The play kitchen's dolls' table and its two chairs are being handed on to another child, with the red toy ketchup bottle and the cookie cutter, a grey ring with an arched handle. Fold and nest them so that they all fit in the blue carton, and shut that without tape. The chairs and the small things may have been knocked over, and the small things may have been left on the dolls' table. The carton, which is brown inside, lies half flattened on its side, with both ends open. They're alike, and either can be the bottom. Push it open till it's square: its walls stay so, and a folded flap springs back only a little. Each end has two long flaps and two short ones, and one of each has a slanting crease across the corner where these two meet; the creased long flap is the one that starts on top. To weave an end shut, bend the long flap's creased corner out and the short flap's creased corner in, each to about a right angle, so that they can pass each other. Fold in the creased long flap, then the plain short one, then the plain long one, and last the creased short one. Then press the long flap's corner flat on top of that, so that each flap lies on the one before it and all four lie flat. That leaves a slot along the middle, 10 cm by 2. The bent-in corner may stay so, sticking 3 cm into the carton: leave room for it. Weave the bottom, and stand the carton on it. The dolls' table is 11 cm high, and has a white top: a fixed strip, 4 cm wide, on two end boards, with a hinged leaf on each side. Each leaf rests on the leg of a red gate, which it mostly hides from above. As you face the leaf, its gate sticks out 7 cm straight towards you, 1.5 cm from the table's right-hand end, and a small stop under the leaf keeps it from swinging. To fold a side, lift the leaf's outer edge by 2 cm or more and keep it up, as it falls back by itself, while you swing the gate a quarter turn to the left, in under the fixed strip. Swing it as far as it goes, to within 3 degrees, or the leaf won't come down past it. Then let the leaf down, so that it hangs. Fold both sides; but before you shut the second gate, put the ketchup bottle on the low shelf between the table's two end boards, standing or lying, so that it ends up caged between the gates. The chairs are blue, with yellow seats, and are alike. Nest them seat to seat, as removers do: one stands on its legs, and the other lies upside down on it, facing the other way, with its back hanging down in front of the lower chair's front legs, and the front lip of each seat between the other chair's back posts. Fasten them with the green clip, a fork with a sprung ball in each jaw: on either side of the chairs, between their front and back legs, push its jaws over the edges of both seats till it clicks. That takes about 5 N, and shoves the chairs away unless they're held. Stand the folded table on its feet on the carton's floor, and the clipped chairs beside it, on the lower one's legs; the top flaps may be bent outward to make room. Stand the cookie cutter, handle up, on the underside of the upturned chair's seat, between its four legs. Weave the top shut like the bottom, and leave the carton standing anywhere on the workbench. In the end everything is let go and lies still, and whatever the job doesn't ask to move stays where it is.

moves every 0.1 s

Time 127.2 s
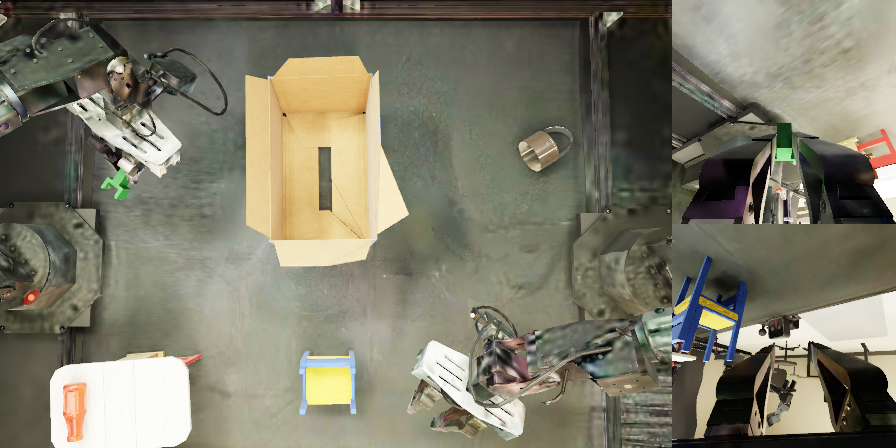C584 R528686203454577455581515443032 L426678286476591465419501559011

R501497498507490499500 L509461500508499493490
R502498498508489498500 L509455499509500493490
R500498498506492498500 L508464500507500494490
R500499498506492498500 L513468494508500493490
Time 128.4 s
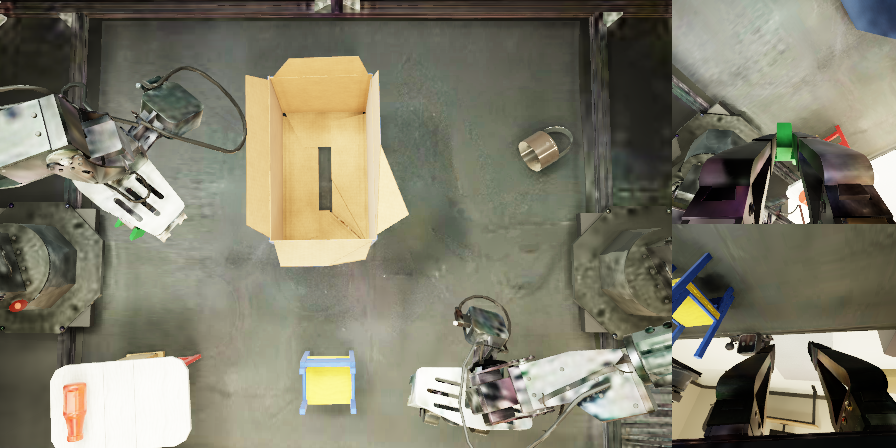C584 R532686204473591468595519476033 L442655270493599488421502562011

R501499496509492499505 L528493480507499493490
R502499495511490499500 L534493473508500492490
R501499496508492499500 L527494479506501493490
R501499496508493499500 L527495480506501493490
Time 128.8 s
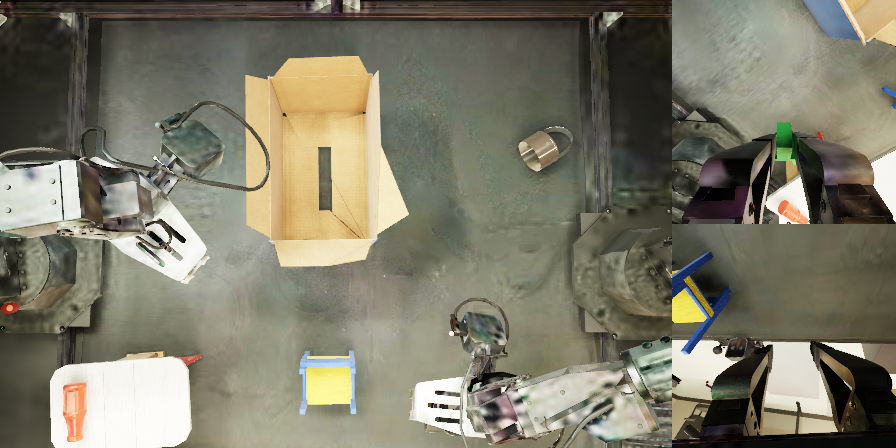C584 R534686204478594476597520487036 L450655262500600495422502563011

R500499496509493500500 L530495479506499493490
R501499495511492500500 L535495473507501492490
R501499495509493500500 L528495479505501494490
R501499496509493500500 L528495480505500493490
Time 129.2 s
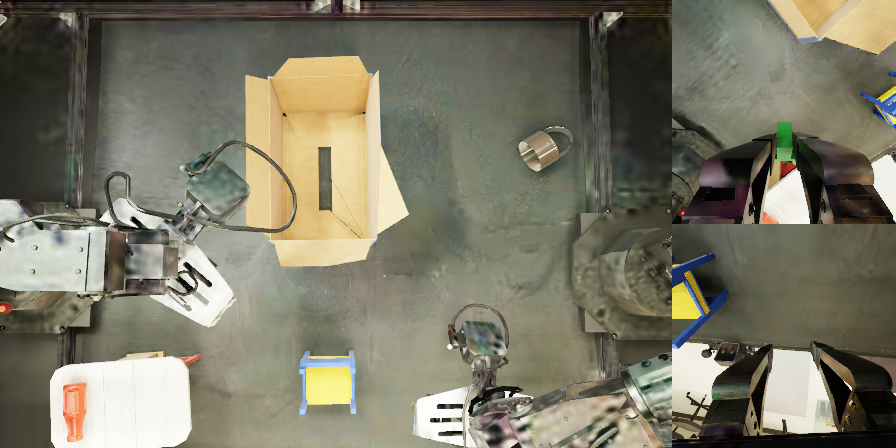C584 R535687204480597485598520497036 L458655253505600502423503564011

R500499497510493500500 L531494478506499492490
R501499495511492500500 L534494472507501492490
R500499495509493500500 L528494478506501493490
R500499496509494501500 L528494478506500493490
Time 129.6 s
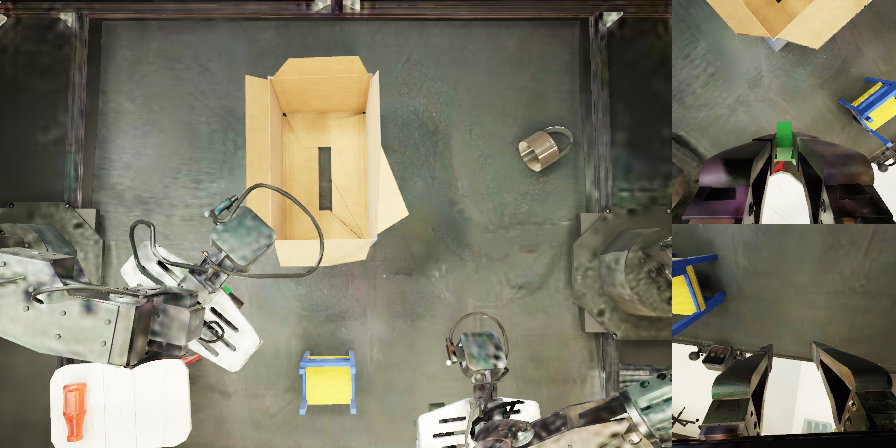C584 R536687204481598496598519507036 L467655244511599509424502564011

R500498497510494501500 L531493477506499492490
R501498496512492501500 L534493472506501492490
R500498495509494501500 L527493478505501493490
R500499495509494502500 L528493479505500493490
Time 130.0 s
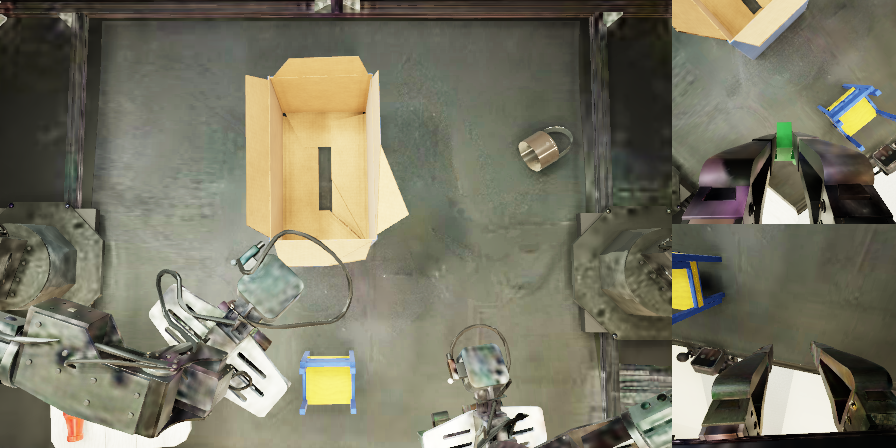C584 R537687204480598506597518517036 L475656236516598515424502566011

R500499497511494502500 L532492476506500492490
R501498496512493502500 L534492472506500491490
R500498496509494502500 L527492477505501492490
R499498496510495503500 L527491477505500492490
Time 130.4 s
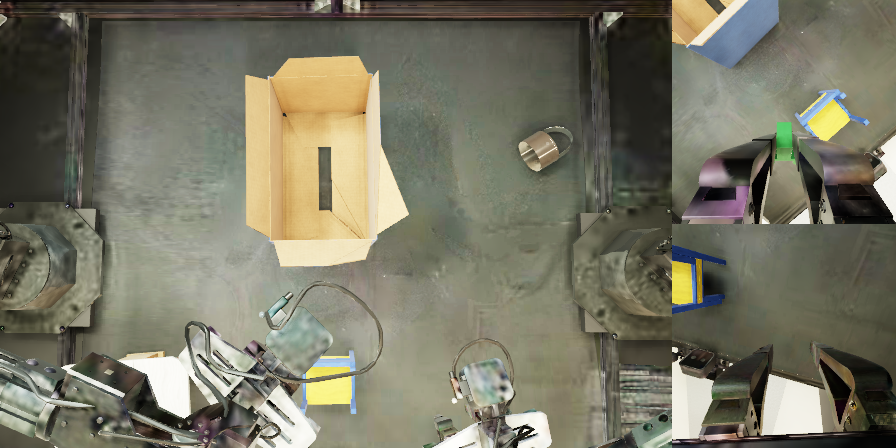C584 R538687204478596517595517526036 L484656227522595522426502567011

R499498496511494503500 L531491476505500492490
R501498495512493503500 L533491471506500492490
R500498495509495503500 L525491477504500493490
R500497497510495503505 L526490477504500492490
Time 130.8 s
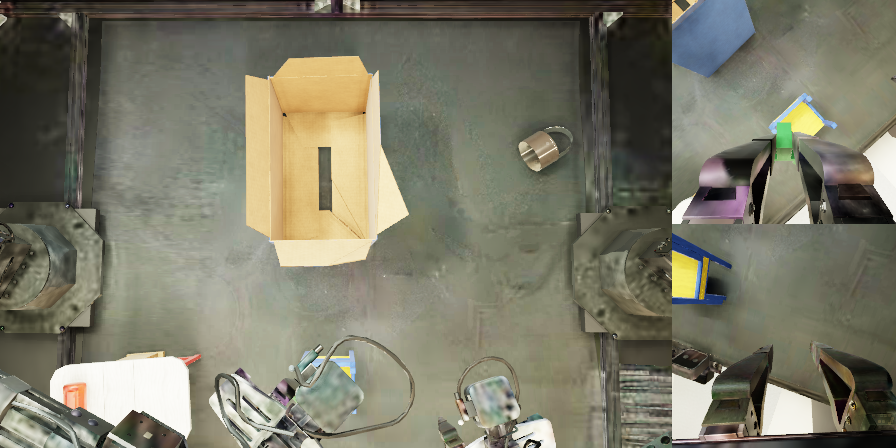C584 R539687204474593528593516534037 L492656218527592527427501568011

R499498497511494503505 L530490476505500491490
R500498496512494504500 L533490472506500491490
R500498495509495503500 L525489477504500492490
R500497496510495504500 L524491478505500492490
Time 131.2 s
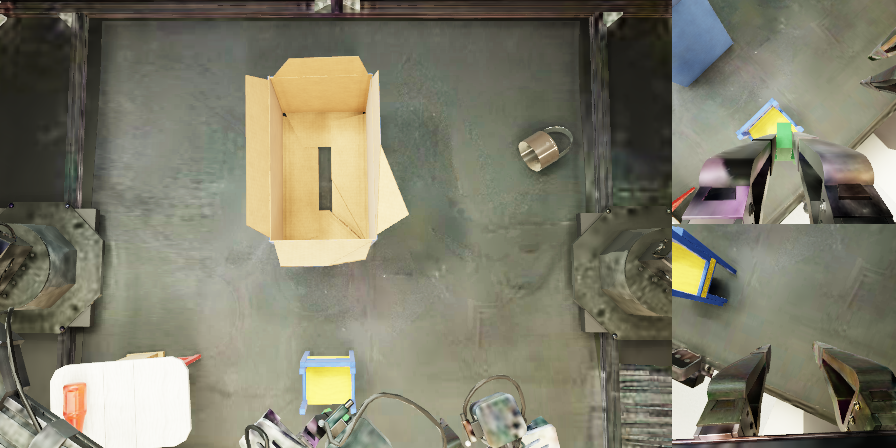C584 R540687204469588537590514541041 L501657209533588533428501569011

R500497497511495504500 L528493477505499491490
R500497496512494505500 L531495473506500490490
R500497495509495504500 L524492479504500491490
R500497495510495504500 L520501482505500491490
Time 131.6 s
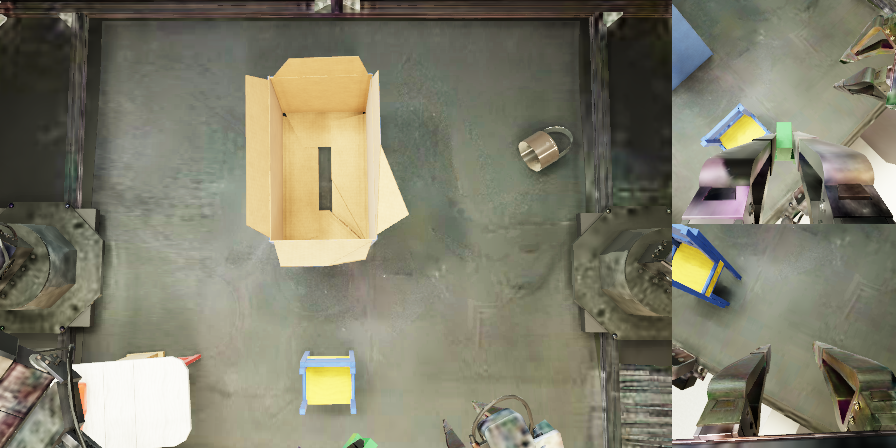C584 R541687204464581546587512548041 L509660200538583540428500570011

R500498496511495505500 L520509484506500490490
R501498496512493506500 L522516483507500489490
R500497496509495505500 L517507486504500490490
R501498498510495504500 L512511491504500490490
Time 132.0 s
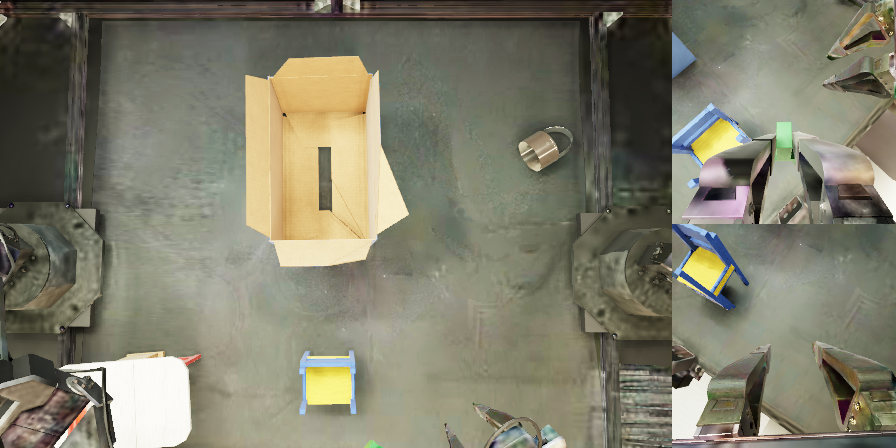C584 R541686204457573552583510554041 L514669195544577546429499570011

R502499499512495505500 L511515495504500490490
R502499499513494505500 L510525496506501491490
R503500498510495504500 L508519498505501493490
R502500499510495505500 L506520496504501493490
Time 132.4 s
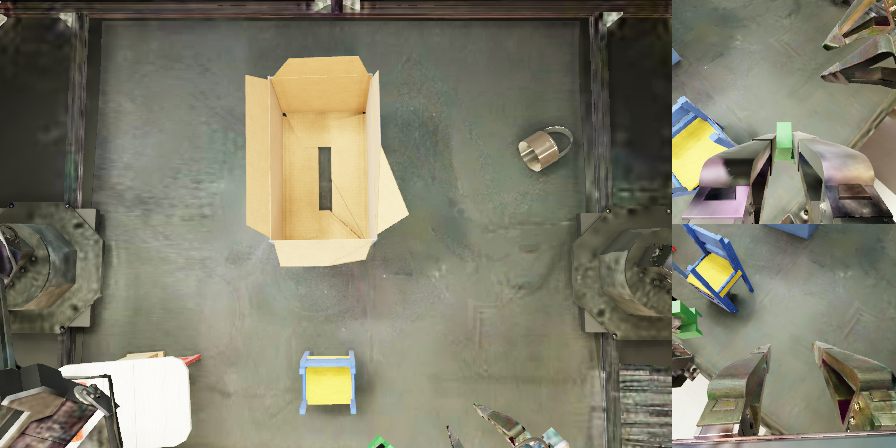C584 R541686203450564558580508560041 L516679194549571550429499571011

R502500500512495506500 L507522497505501492490
R503500499513494506500 L508528497506501491490
R503499499510495504500 L507519497505501493490
R503499499509495504500 L506514497504501493490
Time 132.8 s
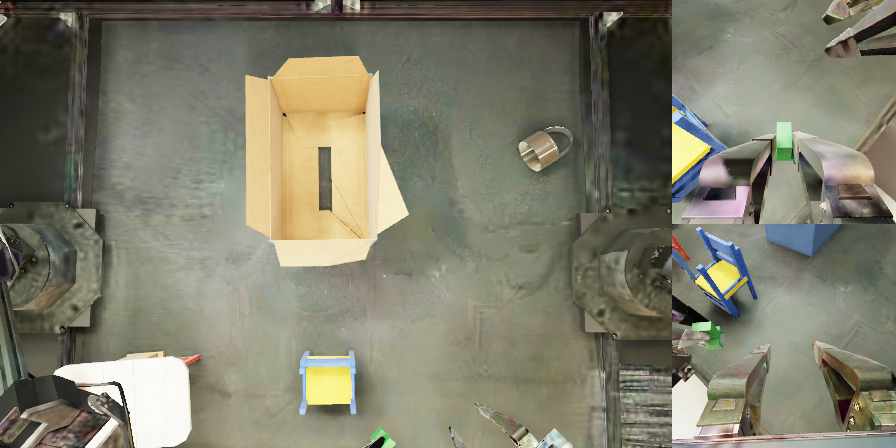C584 R542686203444555562576504565041 L517691193554565554430498571011

R502499500508496504500 L506511498503501494490
R502499500507496504500 L506510498503501494490
R502499500506497503500 L506506497502501494490
R502499500506497503500 L505502498501500495490
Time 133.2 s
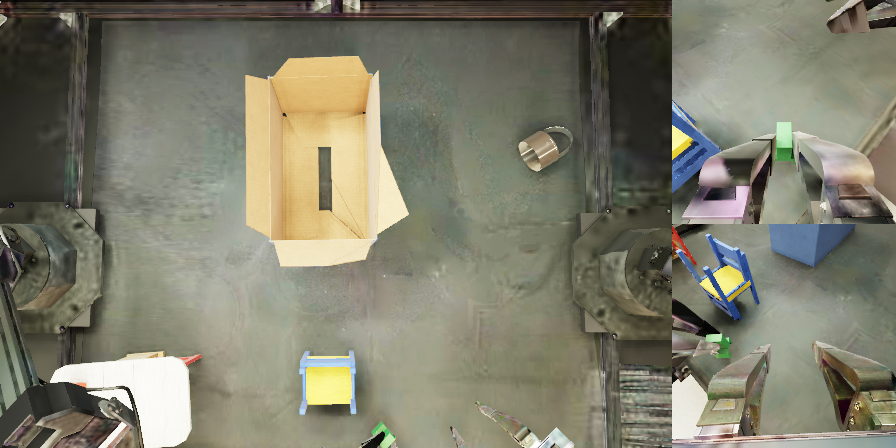C584 R542686203440549563573502568041 L518698192556561556431498572011

R502499499505498503500 L505500498501500495490
R502499499504498503500 L505498498501500495490
R502499499504498502500 L505497498501501496490
R501499499504498502500 L505496497500501496490
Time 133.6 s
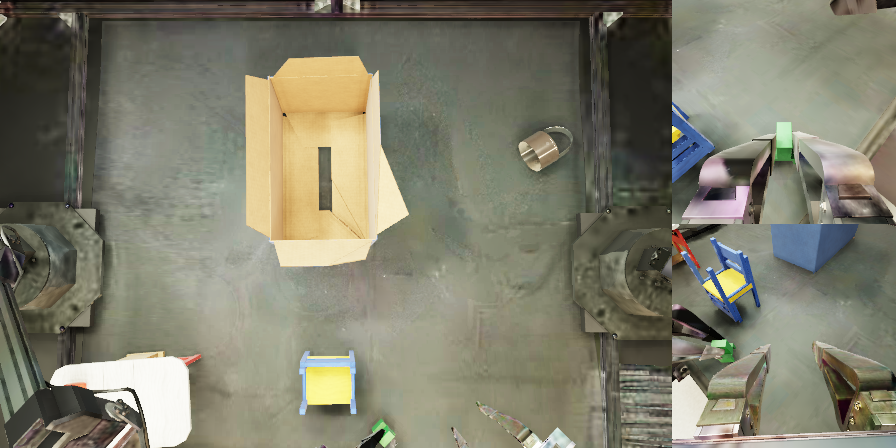C584 R543686203438545564572501569041 L518702192557559557431497572011

R501500499504498502500 L505496497500500495490
R502499499503498502500 L505495498500500496490
R502499500502499502500 L504492497500500497490
L504492498499500497490
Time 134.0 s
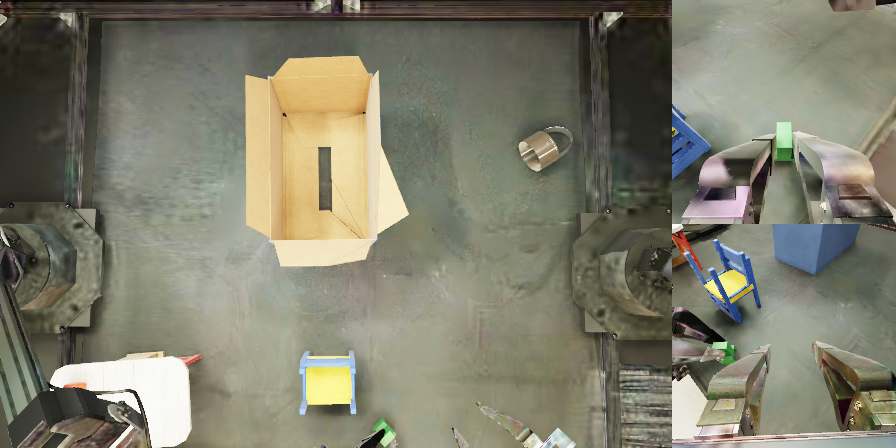C584 R543686203437543564571501570041 L518703192559557558431498572011

L504492498498500497490
L504492499498500497490
L504491499499500497490
L503492499
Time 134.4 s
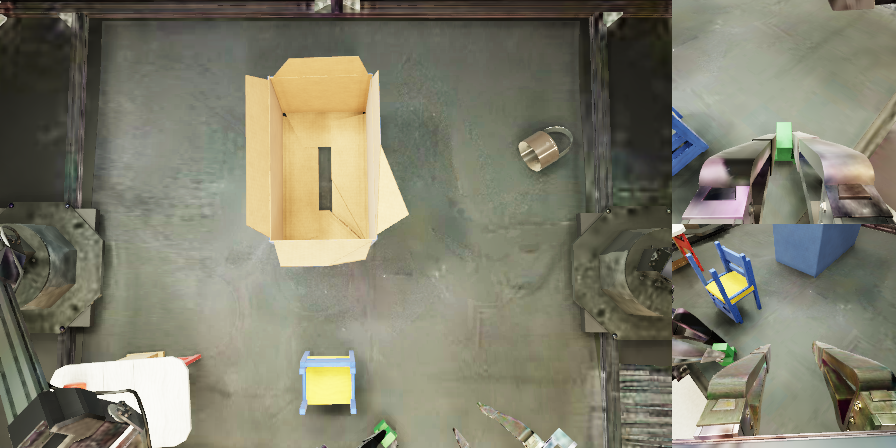C584 R543686203436542564571501570041 L519703192559557557431499573011

L502493500
L502493500
L502494500
L502494500
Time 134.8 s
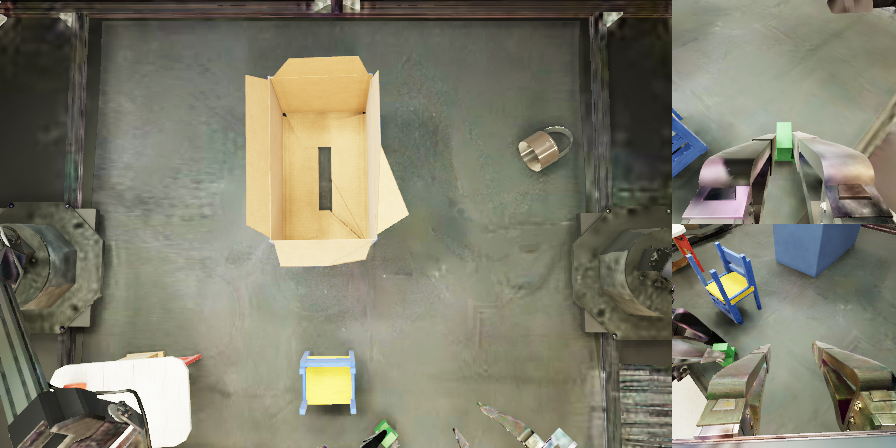C584 R543686203436542564571501570041 L519702192560556557431499573011

L501494499
L501495499
L501496499
L501496499
L501496499
L500496499
L501497500
L501498500
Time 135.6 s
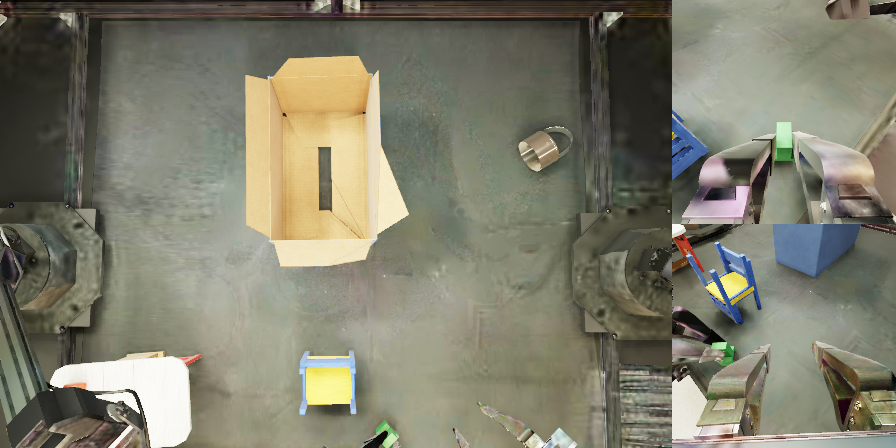C584 R543686203436542564571501570041 L519701192560556557431500573011

hold
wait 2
L499504500499500500490
L499506500498499500490
L499506501
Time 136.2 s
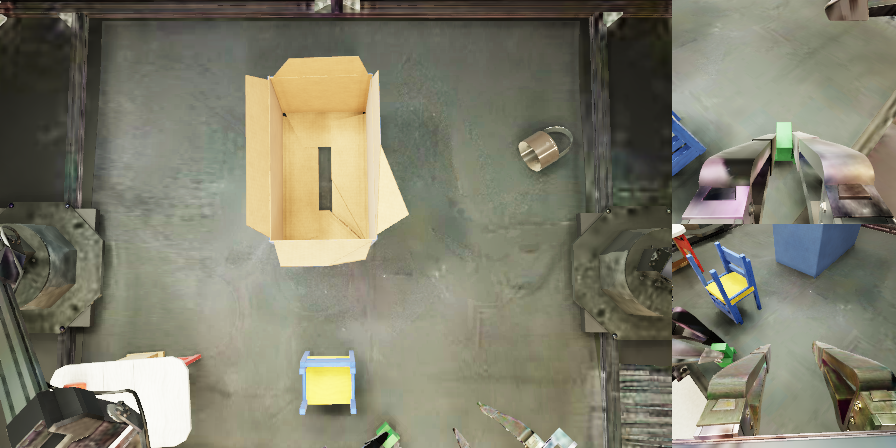C584 R543686203436542564571501570041 L519701191560556557431501572011

L499505501
L499505501
L499505500
L499505500
L499504500
L499504500
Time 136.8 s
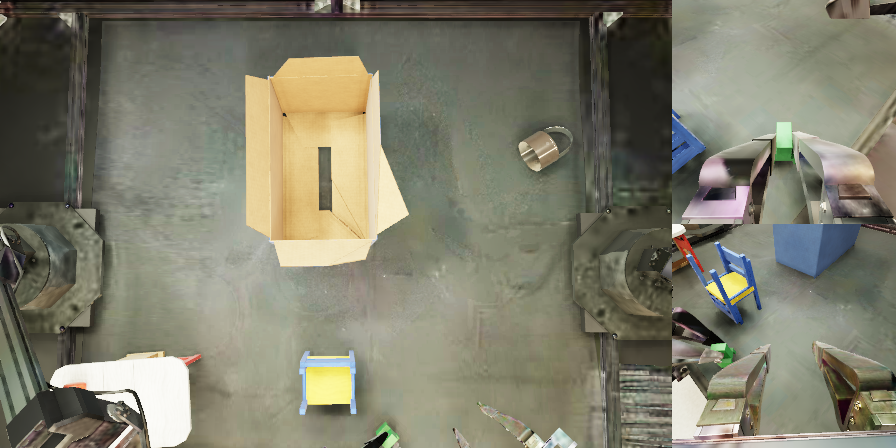C584 R543686203436542564571501570041 L519702191560557556431502572011

L499503501
L499503501
L499503501
L499503501
L499503501
L499503501
L499503501
L499503501
L499503501
L499502501
L500502501
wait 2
L500500501500500500523
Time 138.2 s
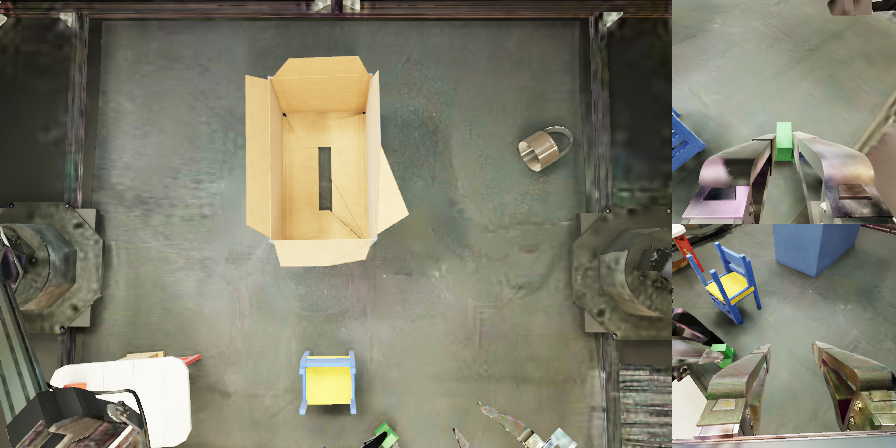C584 R543686203436542564571501570041 L519702191560557556431502572013

L500500501500500500523
L500501500500500500518
hold
hold
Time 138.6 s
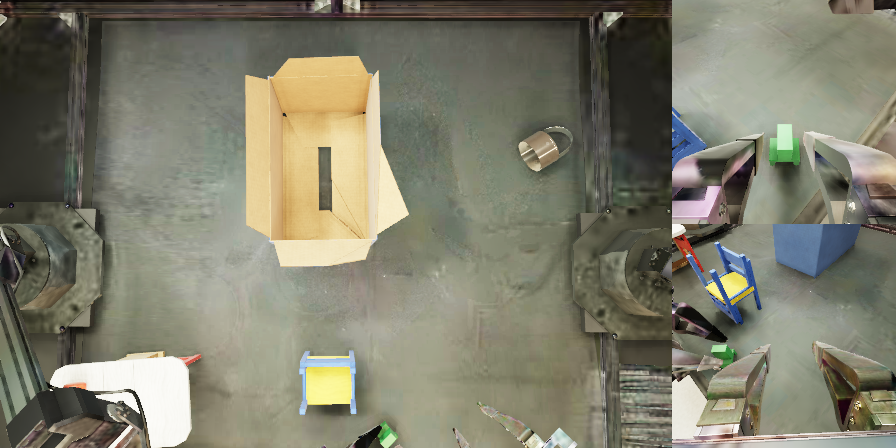C584 R543686203436542564571501570041 L519702191560557556431501572033

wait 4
L491491492
L482483483
L482483483
L476477480501506500496
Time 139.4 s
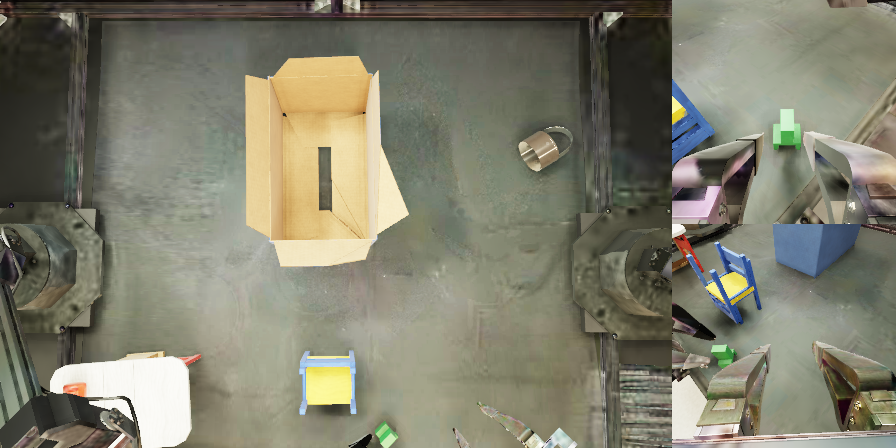C584 R543686203436542564571501570041 L514701188559557557431499572033

L472473483502511500500
L477474486501510499500
R490507490 L477476487501512499493
R481514481 L475478489502514500493
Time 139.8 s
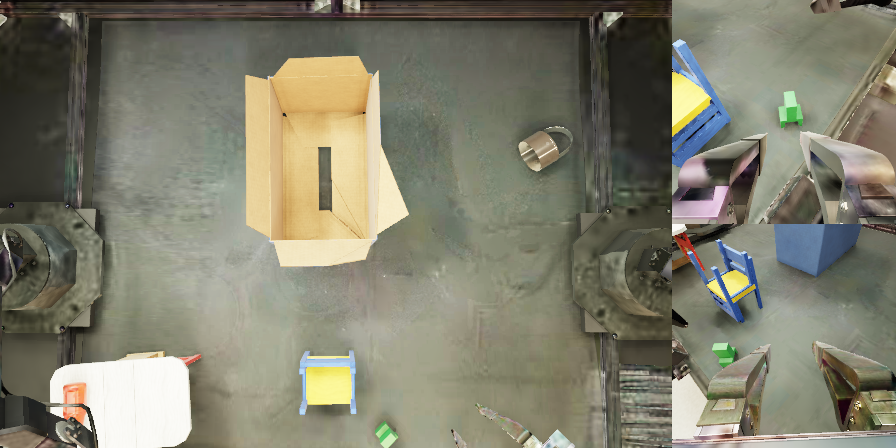C584 R542687201436542564571500571041 L506695183566556550441496581026

R476516479 L475478489501514500500
R473516478 L474478489500514499493
R471517476 L472479488500515499493
R472515477 L474480489500514499500
